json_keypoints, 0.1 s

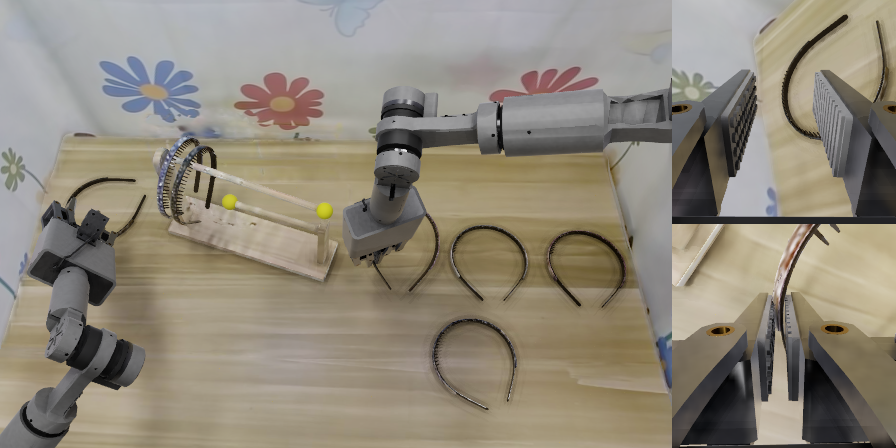R 417 -31 80, 17 3 -99, 41 -91 4, 5. L 438 415 121, 76 37 -54, -13 -72 -68, 30. Camera 29 -3 878, 48 4 -87, 7 -100 0
{"right": {"points": [397.3, -34.8, 198.6, 412.3, -19.4, 79.8, 422.7, -42.3, 80.8]}, "left": {"points": [347.1, 370.1, 185.1, 434.6, 396.9, 103.5, 441.1, 432.9, 137.6]}}

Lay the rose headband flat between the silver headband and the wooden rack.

{"right": {"points": [399.8, -32.8, 187.0, 416.0, -19.5, 68.4, 424.4, -37.7, 69.2]}, "left": {"points": [347.3, 366.9, 185.4, 434.8, 393.6, 103.5, 441.4, 430.8, 139.2]}}
